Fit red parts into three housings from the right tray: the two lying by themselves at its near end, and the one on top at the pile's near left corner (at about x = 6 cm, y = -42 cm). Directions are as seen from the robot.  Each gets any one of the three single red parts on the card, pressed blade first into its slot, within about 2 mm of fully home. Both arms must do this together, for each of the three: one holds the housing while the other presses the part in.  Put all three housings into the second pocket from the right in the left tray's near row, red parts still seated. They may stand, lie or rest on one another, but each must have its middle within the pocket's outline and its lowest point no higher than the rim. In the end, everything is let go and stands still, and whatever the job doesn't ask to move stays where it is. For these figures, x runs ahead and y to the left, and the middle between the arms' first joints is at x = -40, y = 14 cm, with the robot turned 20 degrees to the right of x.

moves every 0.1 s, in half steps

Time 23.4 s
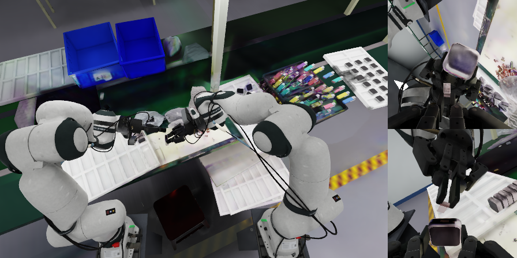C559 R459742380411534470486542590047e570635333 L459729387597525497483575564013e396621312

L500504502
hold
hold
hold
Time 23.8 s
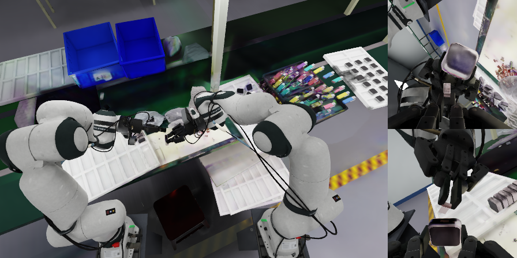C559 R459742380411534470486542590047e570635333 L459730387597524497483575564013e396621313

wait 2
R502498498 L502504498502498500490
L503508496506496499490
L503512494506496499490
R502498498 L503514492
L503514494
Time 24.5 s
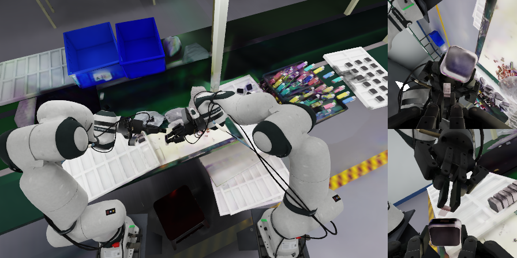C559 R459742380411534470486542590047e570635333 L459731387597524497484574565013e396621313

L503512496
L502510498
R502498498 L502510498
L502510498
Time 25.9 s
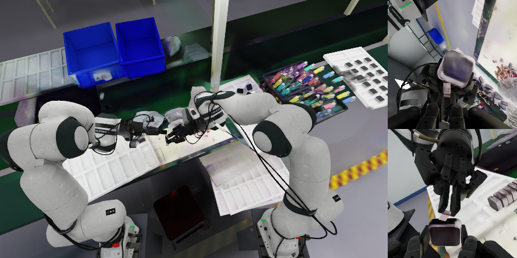C559 R459742380411534470486543589047e570635333 L460733386597523499483574565013e396622314

R498494498
R498494500
R498494500
R498494500
R498494498
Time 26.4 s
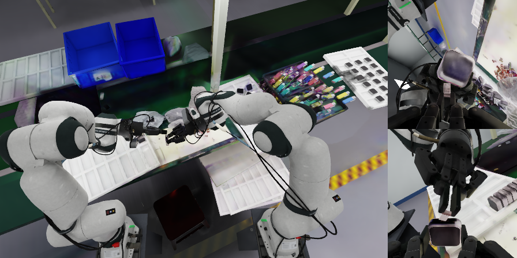C559 R459742380411534470486542589047e570635333 L460733386597523500483573566013e396622313

R498496498
R498496498 L500504498
R498496498 L500504498
R498496498 L498504500
R498496500
R498496500
R498496500 L500502500
R498496500
R498496500 L502502502
R498496500 L504502503
L506502503
L506502503
L504502501
L502504500
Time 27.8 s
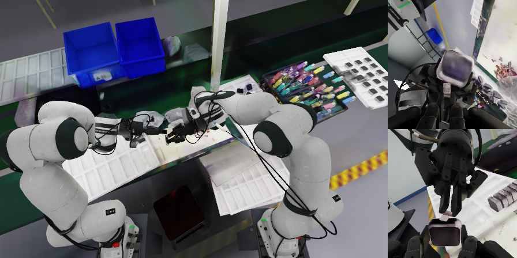C559 R459742380411534470486542590047e570635332 L460732386597524500482573566013e396621313

L500506500
L500508498
L500508498
L500508498
L500508498
L500508498
L500508498
L500508498
L500508500
L500508500
L500508500
L500508500
L500508500
L500508500
L500508500
L500506500
L502504500
hold
L504500501
L506500501
L506500501
L504500501
L502502500
L502504500
L500504498
L500504498
L500504498
L500504498
L500504498
L500504498
L500504498
L500504498
L500504498
L500504500
L500504500
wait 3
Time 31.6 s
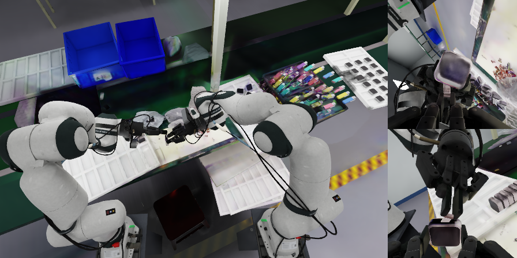C559 R459741380411534469486542589047e570635332 L460733386597524500481573566013e396621313

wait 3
L498500498511500496490
L498500498524500492490
L497500495534500489490
L495500493539498486490
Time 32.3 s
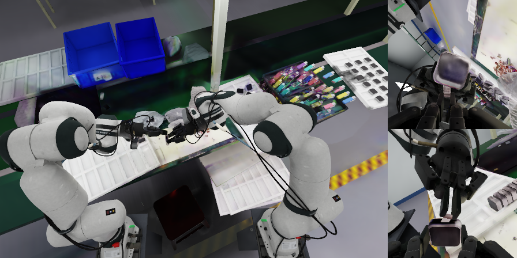C559 R459742380411534470486543589047e570635333 L461734386597523502483567573013e396622314

R496498497 L491498490541498484490
R496496497 L491498490541496482490
R496496497 L490498488546494481490
R496496497 L490498486550492480490
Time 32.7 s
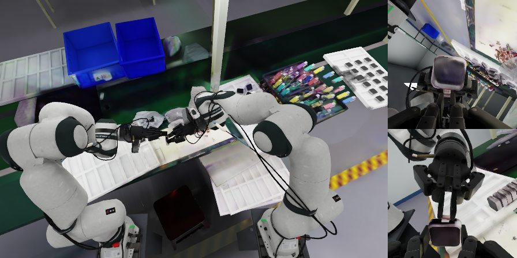C559 R459742380411534470486543589047e570635333 L460734385598517506486554583013e395623315

R496496497 L492500489537494484490
R496498497 L493500493524496488490
R498498498 L497502495513498492490
L498504498509498495490
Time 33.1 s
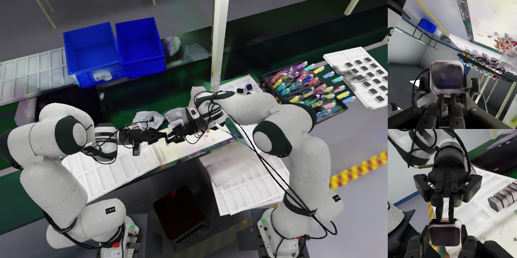C559 R459742380411534470486543589047e570635333 L459735383599510510487542590013e393624317

L498506498505498495490
L498508498505498497490
L498508498505498497490
L498506498
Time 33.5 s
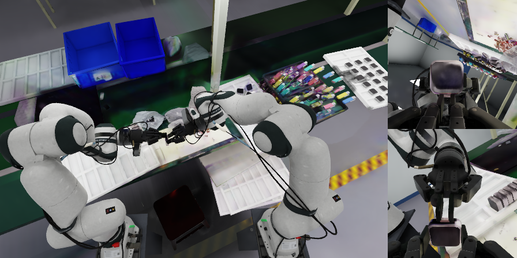C559 R459742380411534470486543589047e570635333 L460735383599509510487542590013e392625317

R500496500 L498506498
R500496500 L498506498
R500496500 L498506498
R500496500 L498506498
R500496500 L498506498
R500496500 L498506498
R500496500 L498506498
R500496500 L498506498
R500496500 L498506498
R500496500 L498506498
R500496500 L498506498
R500496500 L500504500
R500496500 L500502500
L500502500503500496517
L500502500503500496517
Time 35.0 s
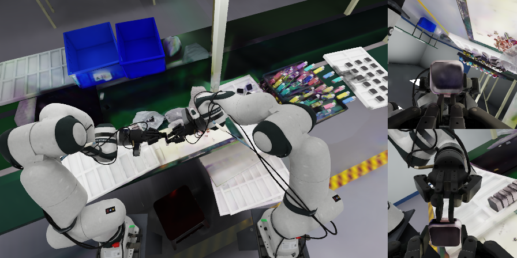C559 R459742380411534470486542590047e570635333 L459735383599509511487542590016e392625317

L500502500502500498517
L500504498502500498510
R501500496 L498508502
R501500494 L498508502
R501502494 L498508502
R501500494 L498508502
R501500494 L498508502
R501502494 L498508502
R501502494 L498508502
R471510491506504499490 L491486503503500505500
R443520487514508500490 L485464506503502507500
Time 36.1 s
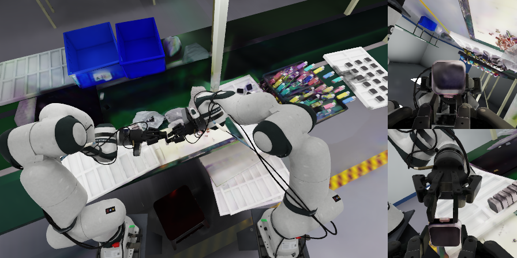C559 R458741380411534470486541590047e569635332 L459734383599508511487542590030e392624317

R417530484522512502490 L481444507502504511500
R427536486520510499490 L485442504501504508500
R428556492523512494490 L478434486498506512500
R428568496525512494490 L468428470497508516500
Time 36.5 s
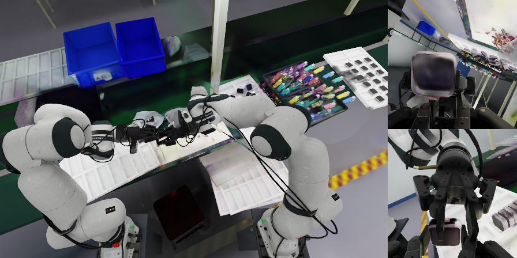C559 R447739376408532475487535593047e566635331 L457731384599512510486540590030e393622313

R418582503530516493490 L461424451497510520500
R438588510526514490490 L467432452497508516500
R437600514526514490490 L464430447497508518500
R438608518526514488490 L460428445495508517500
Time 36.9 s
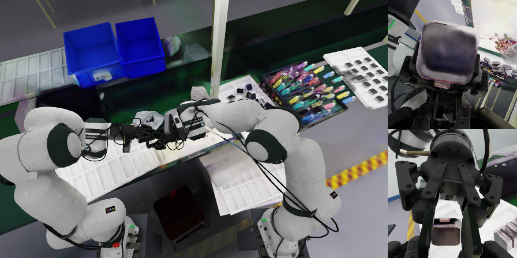C559 R434739373406531484491523597047e560637329 L452725379598522504487540591030e396616303

R430616519528516488490 L455422442495508519500
R446614518524514488490 L463428451497506516500
R445620513525514486490 L464424447497506516500
R443626515527516486490 L463422441495508515500
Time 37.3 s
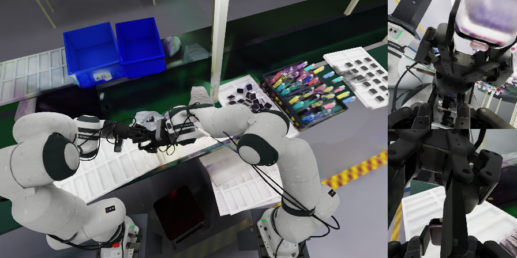C559 R422742372405531493496512599047e554642329 L446720374595532501486540591030e400612292

R439630516529518486490 L460420437495510515500
R451628512523514485490 L467424444496508512500
R464636512517510483490e426584494 L472428447496506510500
R479638517511508482490e431580491 L478432448495506507500
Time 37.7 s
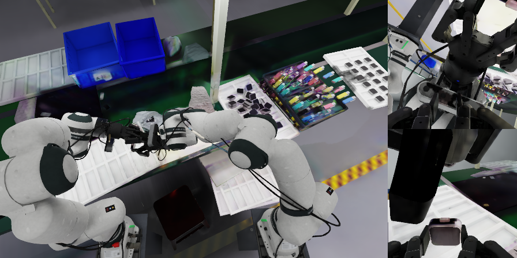C559 R413746372404529500501504600047e547648328 L440715369592540498485539591030e403610283

R485642518508506479490 L488432449495506505500
R488634512507504481490 L489438454495506505500
R496626513505504481490 L489444458495506503500
R503622519505504481490e451564488 L488448460496504501500
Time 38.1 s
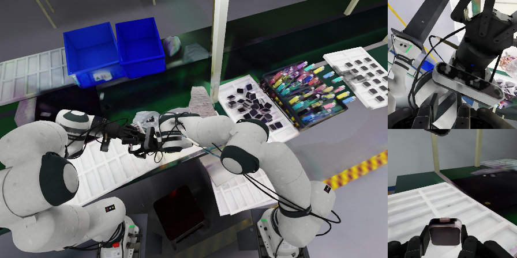C559 R408751371404529501501502600047e542653326 L438711366589544496485539591030e405609277

R507618517505506481490e452560484 L490452462496504499500
R508616513503504480490 L492454464494504499500
R507612507503504482490 L492454464494504499500
R509612508503504484490 L491454466494504501500
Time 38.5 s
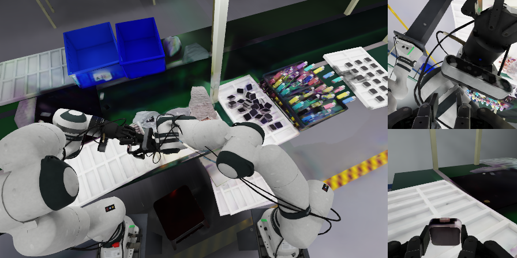C559 R405754372405530501502501600047e539656324 L436710364589546495485539591030e406609275

R514610512503504484490 L495456469
R520606513503504484490e467548489 L497458471
R522602512503504482490e469544489 L500460474
R523600508503502482490 L500464476497502495500
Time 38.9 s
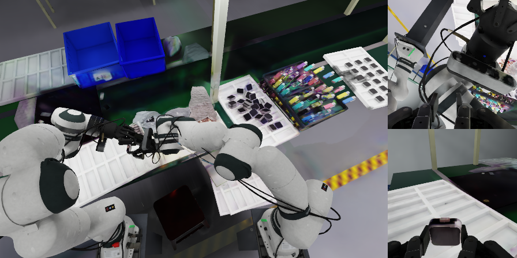C559 R404755373405530502503501600047e537657324 L436709363588547494485539591030e407609273

R523596506501502482490 L500464476497502495500
R525596506501502482490 L500464476497502495500
R525590508501502484490 L500468478
R517572505502502486490 L501478484
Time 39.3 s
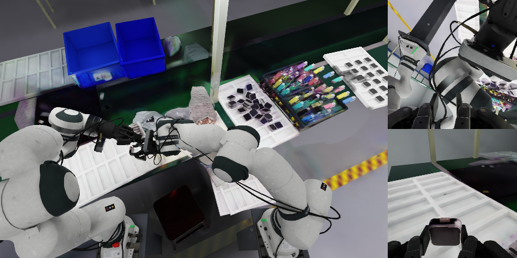C559 R407763373406534503503501600047e535660323 L435706361589546493486540591030e407609271

R510544502501502492490 L504488490
R502516500 L503498494
L502502500
R500490500 L502504502
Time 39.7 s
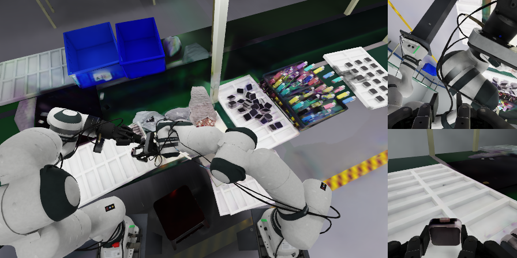C559 R407768373407537503504501600047e534663323 L436704360589546493486540590030e408609269

R502490500 L501504504
R504494499 L501502504
R505496497 L501502504
R505496497 L501502504
R505496497 L501502504
R505496497 L501502504
R505496497 L501502504
R505496497 L501502504
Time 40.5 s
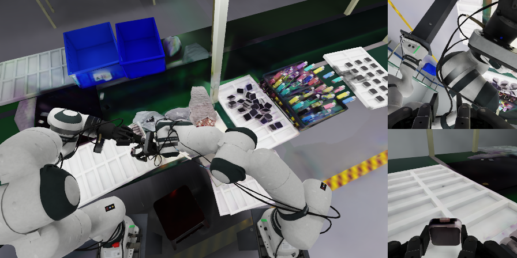C559 R407767374407537503504500600047e534663323 L436705360589546493486541590030e408609270

R507496497 L499500506
R505498497 L499500506
R504498499 L499498506
L501498504
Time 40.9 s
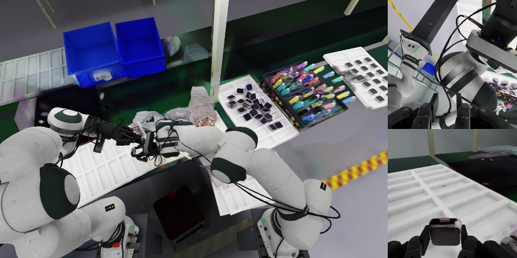C559 R407767373407537503504500600047e534662323 L436705360589546493486541590030e408609270

hold
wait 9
R498512502501498496490
R495522503
R495528505501498492490
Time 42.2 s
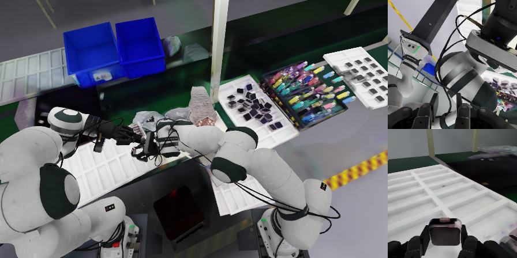C559 R408767373407537504504500600047e534662323 L436705360589546493487541590030e408609270

R495530505501498492490
R495534507501498492490
R493534507501500494490e478530486
R490536509e476532484
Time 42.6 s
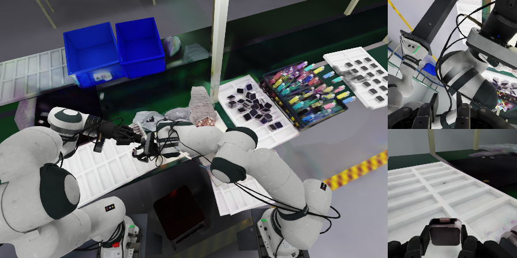C559 R408769373408538503503500600047e534662323 L436705360589546493487540590030e408609270

R489538508
R483534505
R481528505
R483520505
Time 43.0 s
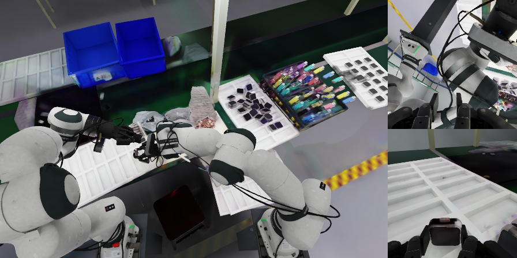C559 R409773373408540503503499600047e533664322 L436704360589545493487540590030e408609270

R483516507
R483512505
R483512505
R483512505
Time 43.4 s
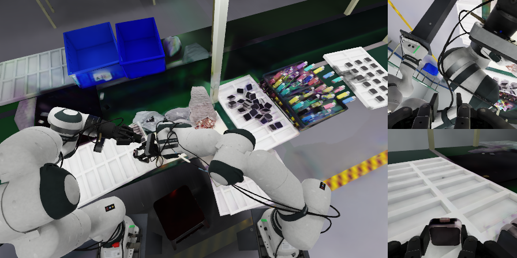C559 R408773374408540504503499600047e532665322 L436704360589545493487540590030e408609270

R485512504
R489510502
R494506501
hold
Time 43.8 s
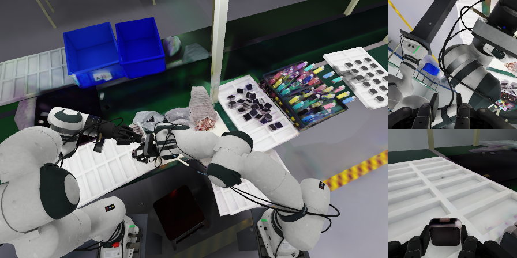C559 R406774374408540503503499600047e531667321 L436704360589545493487540590030e408609270

hold
R504502501
R504502501
R504502501
R504502501
R504502501
R504502501
R504502501
R504502501
R504502501500500498514
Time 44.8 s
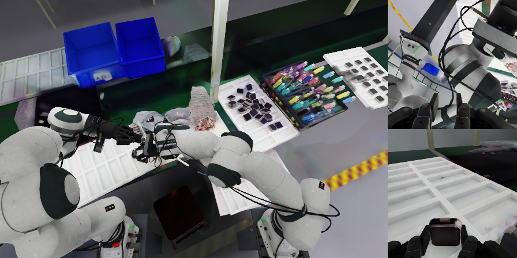C559 R406774374408539503503500600047e531668321 L436705360589546493487540590030e408609270

R504502501500500498508
R504502501500500498508
hold
hold
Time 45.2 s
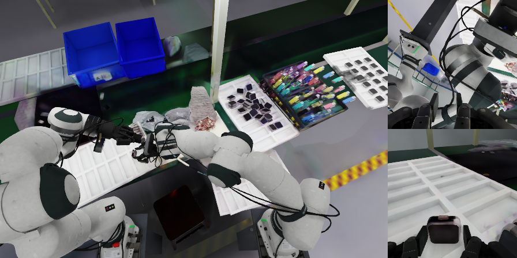C559 R407775375408540504504499600055e531668321 L436705360589546493486540590030e408609270

R501496496
R501496496
R501496496
R500496498
R500496498
R500496498
R525480496 L510508504497504506500
R551466496 L519514507494508509500
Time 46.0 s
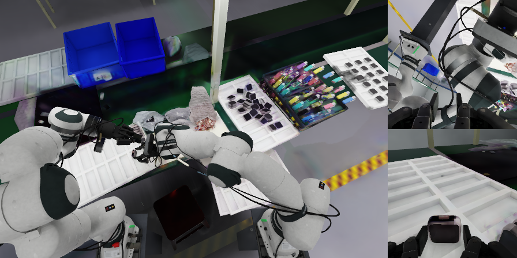C559 R408775374409541504504499600055e531666321 L436705360588546493487540591030e408609270

R578452495 L529520511490510514500
R572452494 L524516512490510513500
R577442490 L524516516488510514500
R578434484501496504500e538408478 L521518518485510516500
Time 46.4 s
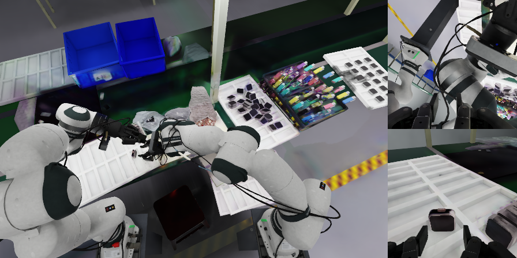C559 R417770376410543505505500600055e535657321 L441708361586550488488541590030e409609272

R584428479501494504500e543404471 L523522518485512520500
R570438481501494504500 L518518515485510516500
R576438482502494498500 L520518515485510518500
R580440483503492494500 L519520517487510518500
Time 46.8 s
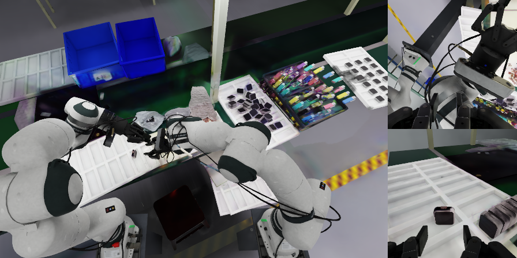C559 R427763375410544504504499600055e540647319 L445710363581555483489544589030e408609275

R587438486504490490500 L523522520486512522500
R571448487501492492500 L517518517487510518500
R578454495502494490500 L519518517487510518500
R585464498502494488500 L521522520489510518500
